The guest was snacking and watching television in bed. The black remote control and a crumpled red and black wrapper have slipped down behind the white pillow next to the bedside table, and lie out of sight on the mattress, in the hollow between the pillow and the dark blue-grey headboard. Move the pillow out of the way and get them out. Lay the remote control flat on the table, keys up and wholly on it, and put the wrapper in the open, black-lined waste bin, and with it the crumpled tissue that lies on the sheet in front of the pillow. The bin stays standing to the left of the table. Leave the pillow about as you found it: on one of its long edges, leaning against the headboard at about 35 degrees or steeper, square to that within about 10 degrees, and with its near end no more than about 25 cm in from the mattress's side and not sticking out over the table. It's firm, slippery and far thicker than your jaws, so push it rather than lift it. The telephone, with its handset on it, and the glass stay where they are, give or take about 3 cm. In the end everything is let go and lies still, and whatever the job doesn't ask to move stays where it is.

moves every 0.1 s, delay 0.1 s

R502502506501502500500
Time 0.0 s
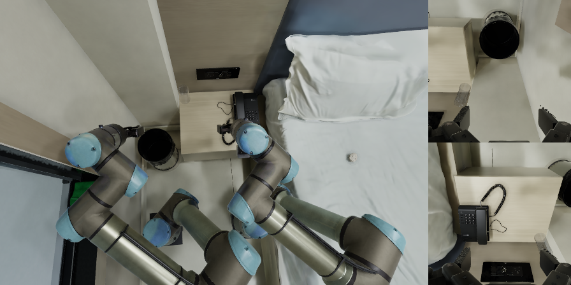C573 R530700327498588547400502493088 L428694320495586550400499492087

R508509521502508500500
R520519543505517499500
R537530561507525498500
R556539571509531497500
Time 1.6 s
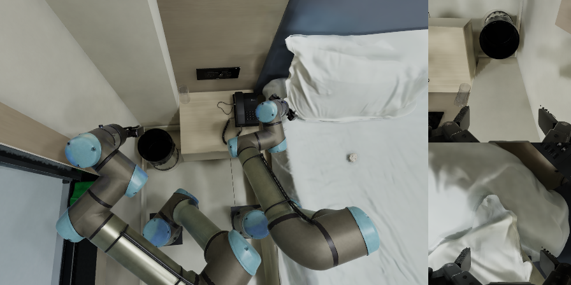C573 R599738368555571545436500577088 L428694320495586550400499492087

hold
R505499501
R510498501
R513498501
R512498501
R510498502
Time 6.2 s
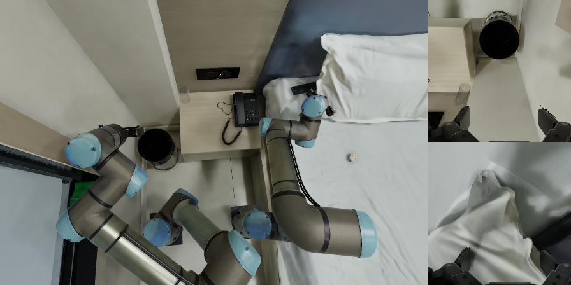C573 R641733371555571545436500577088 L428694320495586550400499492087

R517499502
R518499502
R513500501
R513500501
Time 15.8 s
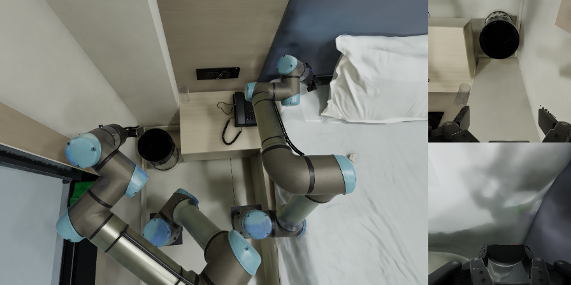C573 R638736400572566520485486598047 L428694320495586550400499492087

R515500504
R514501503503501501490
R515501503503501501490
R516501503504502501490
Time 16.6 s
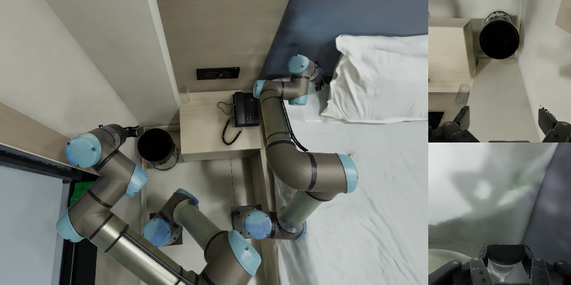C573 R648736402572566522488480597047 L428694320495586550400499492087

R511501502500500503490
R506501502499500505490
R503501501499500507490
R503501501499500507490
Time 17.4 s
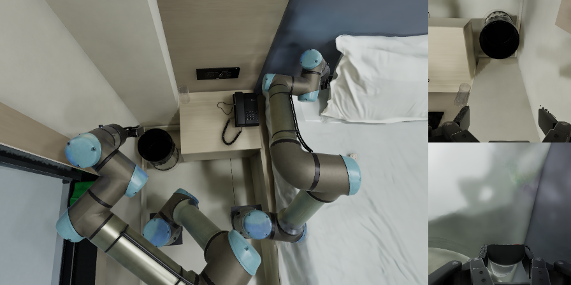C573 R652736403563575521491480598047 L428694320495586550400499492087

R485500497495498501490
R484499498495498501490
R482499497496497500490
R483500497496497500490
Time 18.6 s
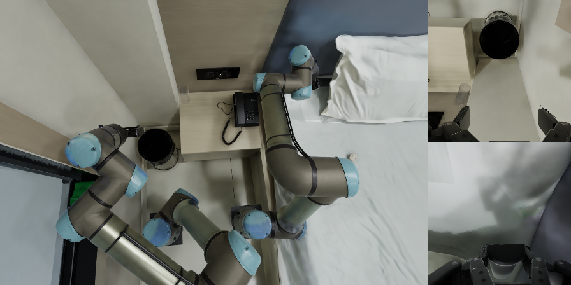C573 R637735399561578515484494598047 L428694320495586550400499492087

R483499495496497500490
R484499495497497500490
R484500495498498501490
R484500495
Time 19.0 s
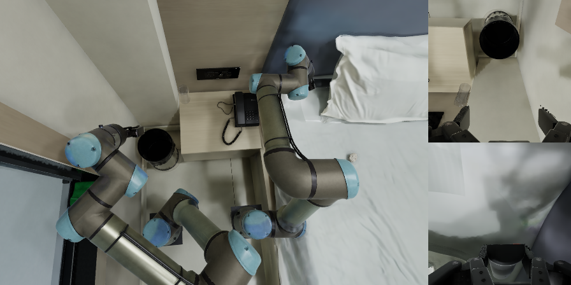C573 R630735396560579514480498598047 L428694320495586550400499492087

R483500495499499501490
R483500495
R484499495498498501490
R484499495
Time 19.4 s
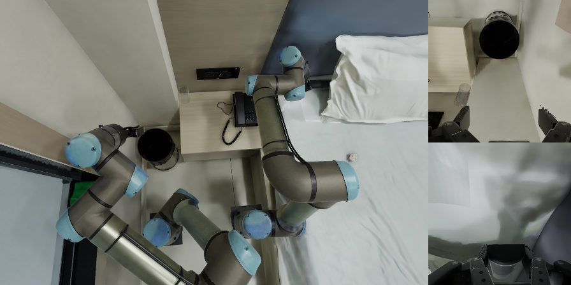C573 R625734395559579514479499598047 L428694320495586550400499492087

R483499494
R483500495499499500490
R484500495
R484500496
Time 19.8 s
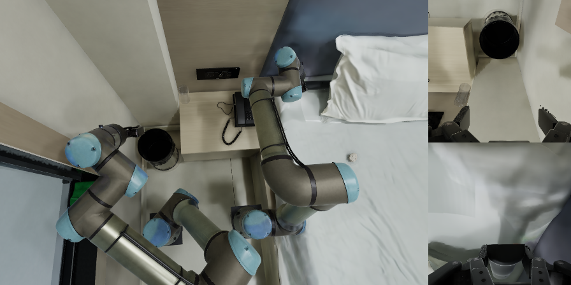C573 R619734393559580513477500597047 L428694320495586550400499492087

R483500496
R483500496
R484501496
R484501496
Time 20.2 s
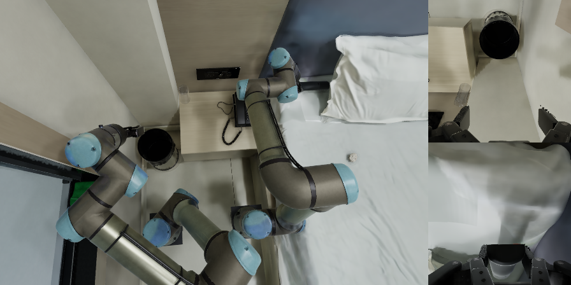C573 R614734392559580513477500597047 L428694320495586550400499492087

R483500496
R483500496
R488500498
R489501498
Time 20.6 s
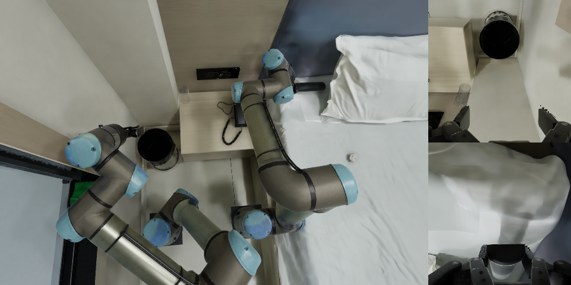C573 R608734390559580513477500597047 L428694320495586550400499492087

R487501497
R483500496
R483500496
R484500496
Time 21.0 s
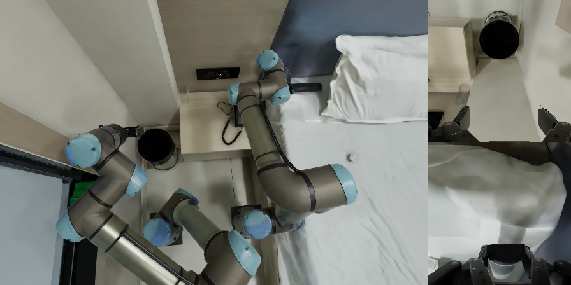C573 R603734389559580513477500597047 L428694320495586550400499492087

R484501496
R484501496
R484501497
R488500497
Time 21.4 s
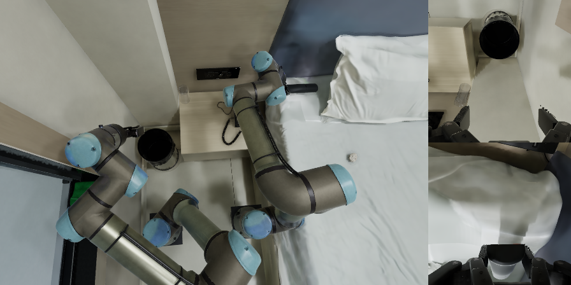C573 R598734388559580513477500597047 L428694320495586550400499492087

R493494498
R497488499
R498483500
R498483501
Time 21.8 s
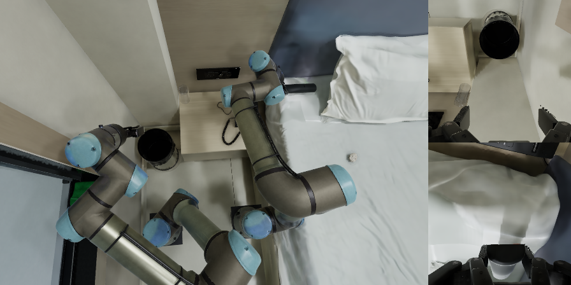C573 R595732387559580513477501597047 L428694320495586550400499492087

R498483500501500499490
R498483500
R498482500
R499486501
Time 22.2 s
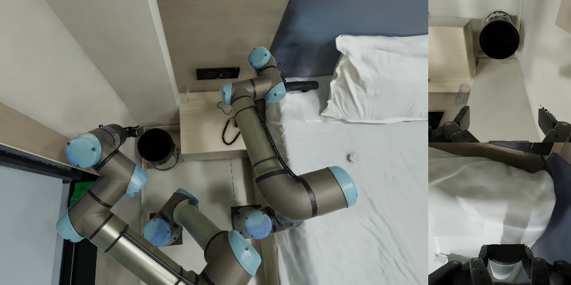C573 R595726387559579514477500597047 L428694320495586550400499492087

R499492501
R499497500
hold
hold
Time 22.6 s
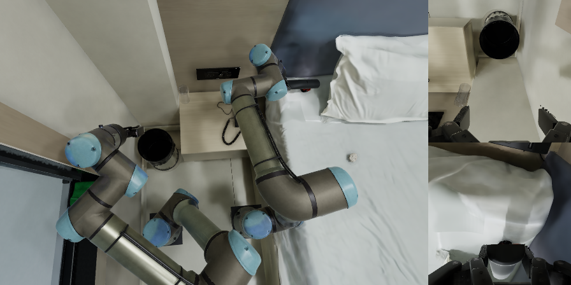C573 R595723387559579514477500597047 L428694320495586550400499492087

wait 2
R495499501499499501490
R482498500497497504490
R463495498494494509490
R443492494490491515490
R426485489488488519490
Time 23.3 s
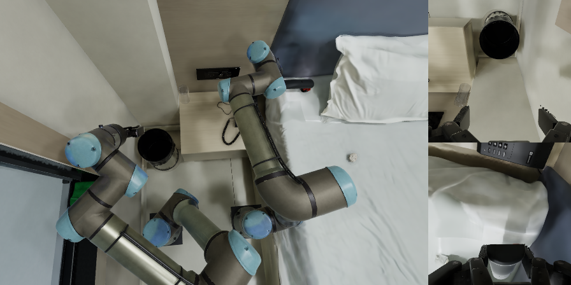C573 R586722386553584512473503596047 L428694320495586550400499492087

R412478481486486523490
R403471472485485525490
R398461462484484527490
R397454453484483527490
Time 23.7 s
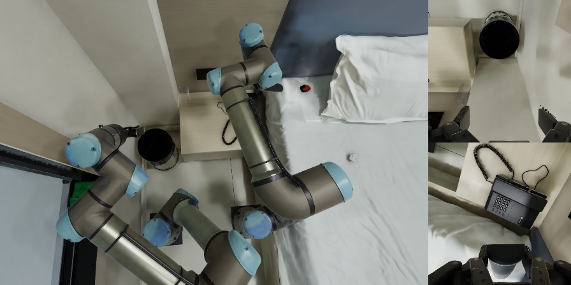C573 R554713379525597503455509589047 L428694320495586550400499492087

R400448446484483527490
R407444442485484526490
R418442441486486524490
R430445444487488522490
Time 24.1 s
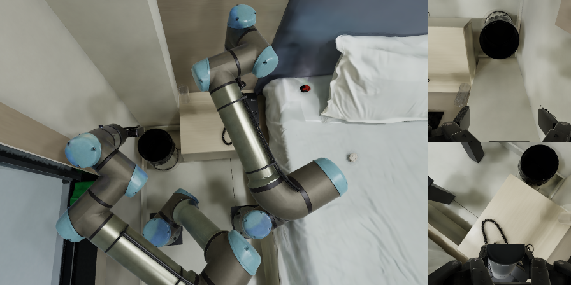C573 R515691356489598482433506574047 L428694320495586550400499492087

R444451451489490518490
R459462462492492514490
R476476476495495509490
R490490490498498504490
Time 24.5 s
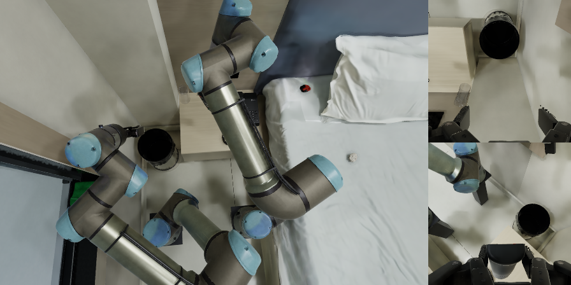C573 R499677342474592470425500567047 L428694320495586550400499492087

R498497498
hold
hold
hold
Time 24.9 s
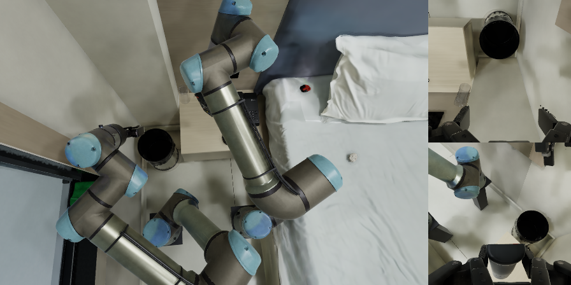C573 R498675341472591469425499566047 L428694320495586550400499492087

hold
L506501506502502500500
L522502521507509498500
L547503540515519496500
L572502551521528494500
L594500549525534492500
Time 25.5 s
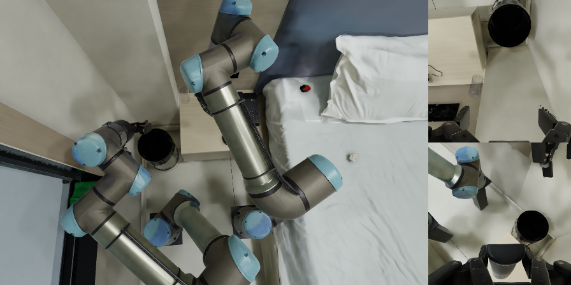C573 R498675341472591469425499566047 L439695329506580560400502507087

L608497536527536491500
L612494519526536490500
L604492502524533490500
L584491491519527492500
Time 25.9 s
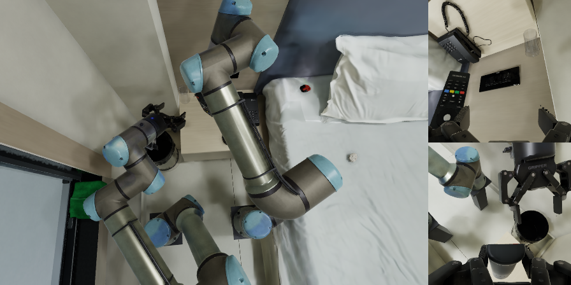C573 R497675341472591469425499566047 L477693341544554572414503551087

L554494489512518494500
L524497494505508498500
L506500499
hold
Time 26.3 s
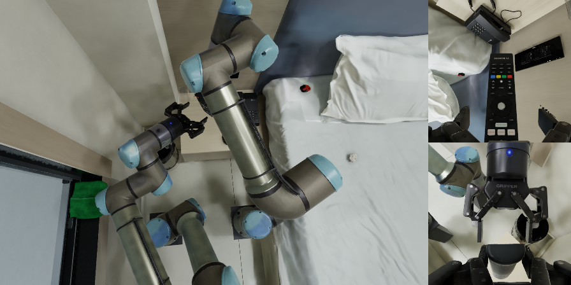C573 R497675341472591469425499566047 L495691338562541567426500568087

hold
hold
hold
L503503503500500500475
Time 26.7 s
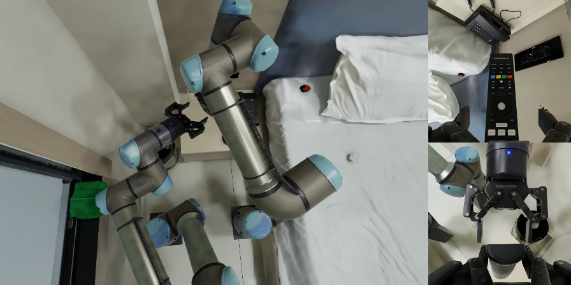C573 R497675341472591469425499566047 L495691338562541567426500568087

L505504506500500500475
L507505507500500500476
L506504507500500500491
L506504506
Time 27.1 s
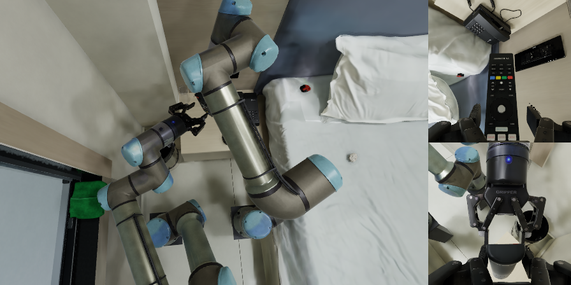C573 R497675341472591469425499566047 L497693340562541567426499568062

L505503506
L505503505
L505503504
L504503504
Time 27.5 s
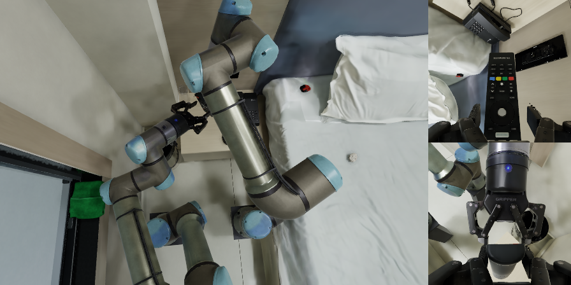C573 R497675341472591469425499566047 L499694342562541567426499568062

L503502503
L503502503
L503501503
L503502503
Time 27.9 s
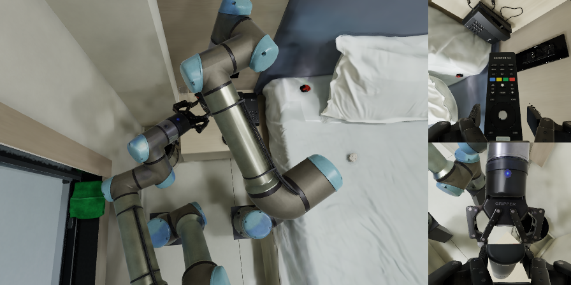C573 R497675341472591469425499566047 L500695343562541567426499568062

L502501503
L502501502
L502501502
L502500502
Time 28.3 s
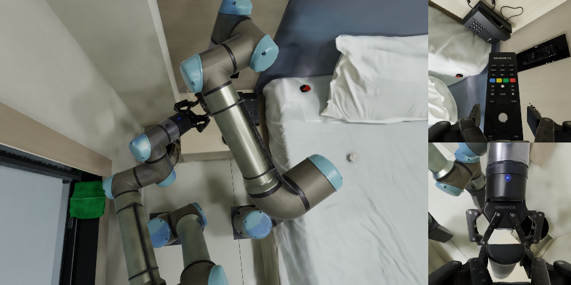C573 R497675341472591469425499566047 L501695344562541567426500568062

L502501502
L502501502
L502500502
L502501502
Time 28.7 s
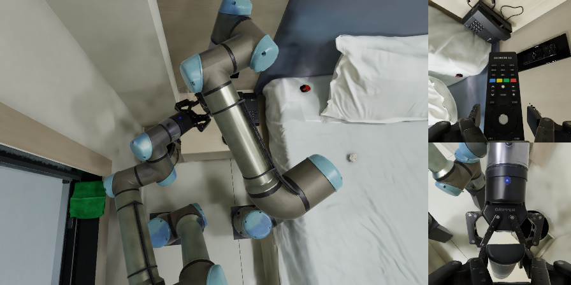C573 R497675341472591469425499566047 L502696345562541567426500568062

L501500502
L501500502
L501500502
L502500501
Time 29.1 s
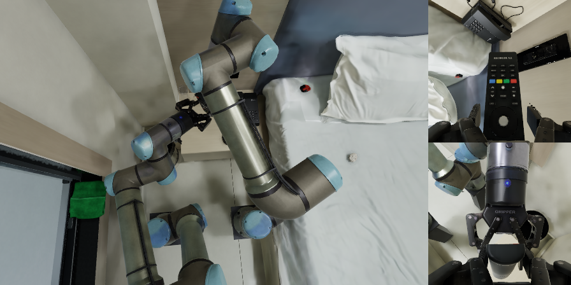C573 R497675341472591469425499566047 L502696346562541567426500568062

L501500501501500501460
L501499500501500501460
L500500500500500500460
L500500500500500500460
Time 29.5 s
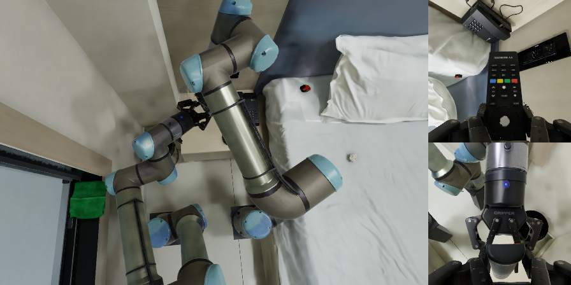C573 R497675341472591469425499566047 L503696346561541568426499568048

L500500500500500500460
L500500500500500500460
hold
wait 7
R500500500500500500529
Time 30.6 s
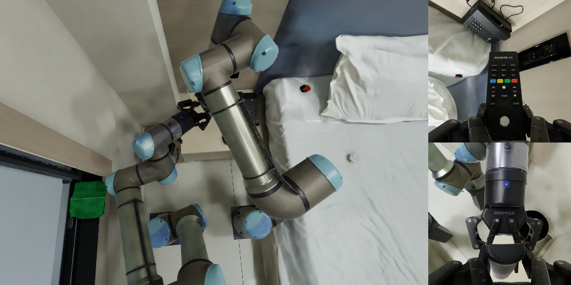C573 R497676341472591469425499566047 L503696346562541567427499568048

R500500500500500500529
R500500500500500500529
R500500500500500500523
R500500500500500500510
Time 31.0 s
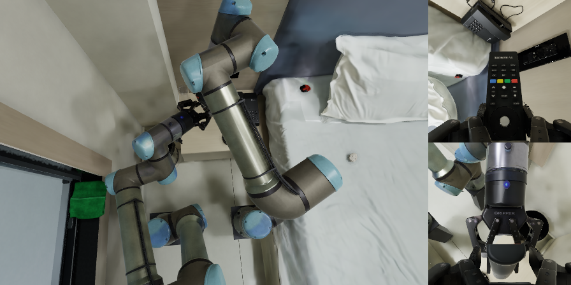C573 R498676341472591469425499566075 L503696346562541567427499568048

hold
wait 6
R501494501
R502489502
R502485504
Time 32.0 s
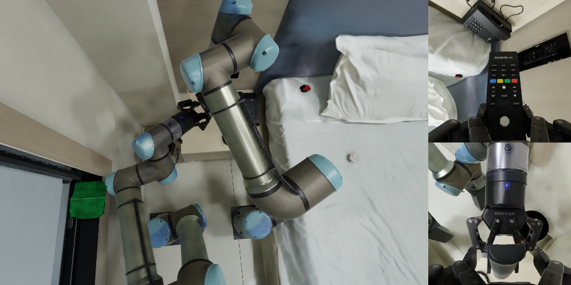C573 R498674341472591469425499566075 L503696346562541567427499568048

R503486504
R503485504
R503485504
R503485504
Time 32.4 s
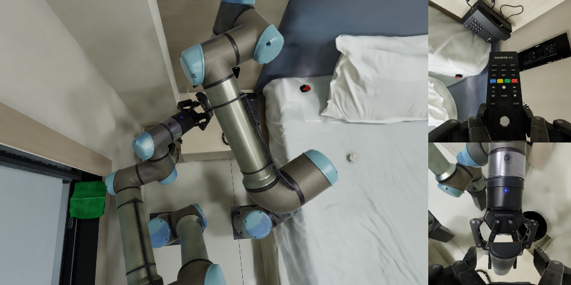C573 R499668342472591469425499566075 L503696346562541567427499568048

R503486504
R502491503
R501496502
hold
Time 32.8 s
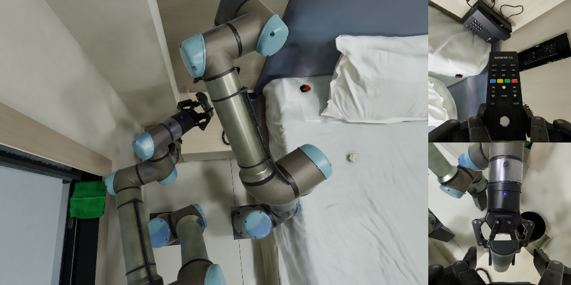C573 R499664343472591469425499566075 L503696346562541567427499568048

hold
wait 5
R502503505501500500500
R510511517503501499500
R522524534506503497500
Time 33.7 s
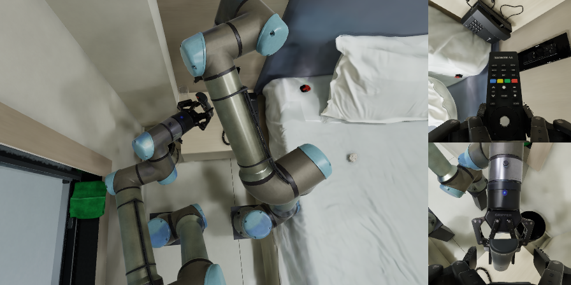C573 R501665345472591471425499566075 L503696346562541567427499568048

R537536550508505494500
R552547562510506492500
R567555570512507491500
R582563573513508489500
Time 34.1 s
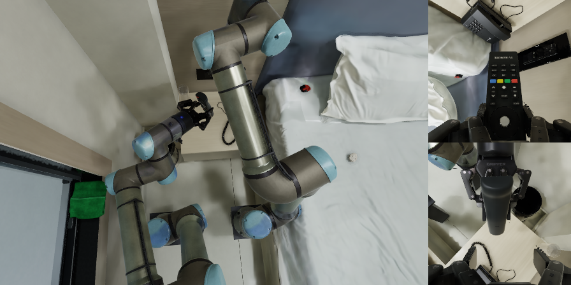C573 R515678363478596482429497570075 L503696346562541567427499568048

R596566571514509487500
R609568564513509485500
R619569553513510485500
R624567540511511484500
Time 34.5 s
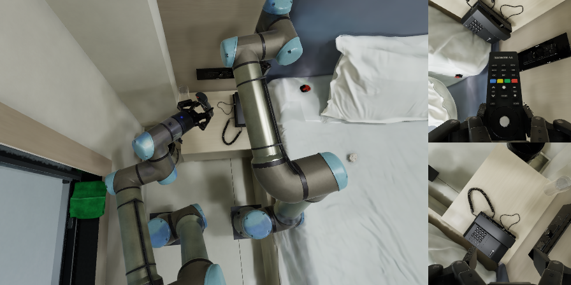C573 R551702388493600500436495577075 L503696346562541567427499568048

R625563526510511484500
R621555513508511483500
R612550501507510485500
R598542492505509486500
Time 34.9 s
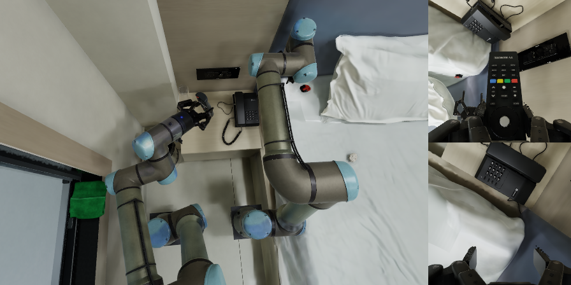C573 R601726397518598513448498586075 L503696346562541567427499568048

R581534487504508489500
R560525487502506491500
R537516490501504495500
R515507495
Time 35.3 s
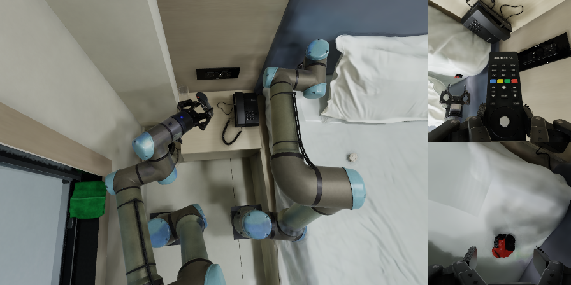C573 R624735393530594515455500589075 L503696346562541567427499568048

R504502498
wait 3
L499502503499499500490
L497510511494498501490
L494522521488497503490
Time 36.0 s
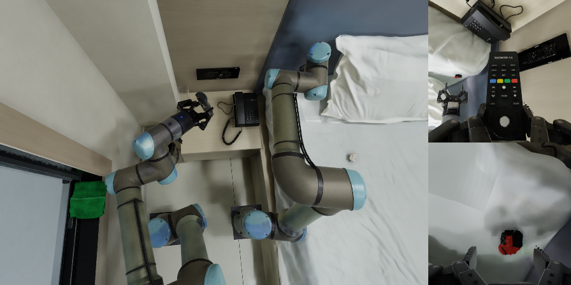C573 R626736392531594515456501590075 L502697346561542567426499567048

L492537530480497505490
L492552535475496508490
L493565537470496511490
L495578533467497515490
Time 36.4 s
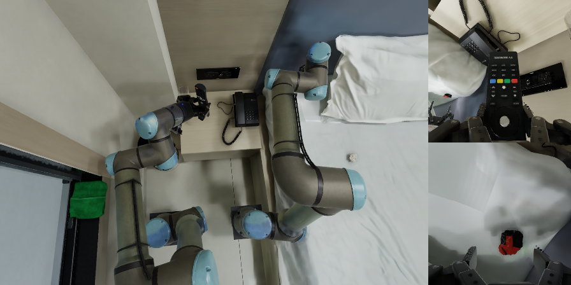C573 R626736392531594515456501590075 L499714359553566554422512561048

L496587526465499519490
L498593517464502523490
L498593508464505527490
L498589500464508530490
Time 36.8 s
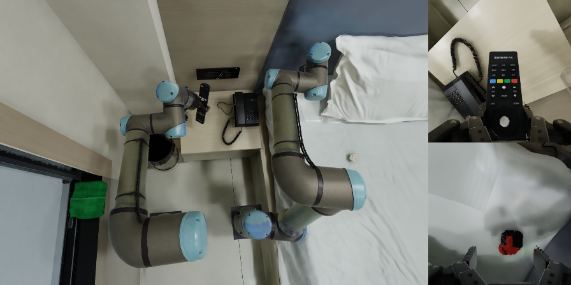C573 R626736392531594515456501590075 L498743366534591523419516556048

L498582494467510532490
L497573491470513532490
L497563490474515531490
L497552491477516528490
